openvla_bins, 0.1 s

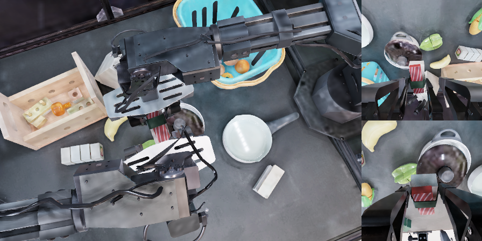R -51 -6 581, 2 31 95, 95 -30 8, 38. L -41 42 530, -15 -14 98, -94 32 -10, 59. Camera 704, 1 -27 -96

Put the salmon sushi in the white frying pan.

142 123 131 131 123 106 0 118 132 127 125 128 133 254
